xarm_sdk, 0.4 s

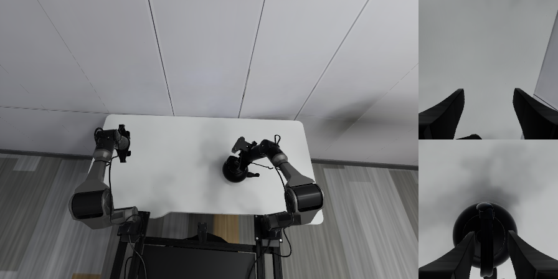R 281 -168 150, 19 40 -90, 88 -48 -3, 39. L 304 352 207, 36 6 -93, 92 12 36, 61. Camera -158 -24 1092, 50 0 -87, 3 -100 2
right.set_servo_cartesian([281.5, -168.4, 150.1, -178.2, -26.3, 60.5])
right.set_gripper_position(331)
left.set_servo_cartesian([304.1, 351.5, 207.0, 158.7, -0.6, 97.6])
left.set_gripper_position(515)

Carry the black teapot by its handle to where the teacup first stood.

right.set_servo_cartesian([278.0, -179.6, 181.1, -179.1, -27.0, 60.8])
right.set_gripper_position(450)
left.set_servo_cartesian([304.4, 351.3, 207.0, 158.7, -0.6, 97.6])
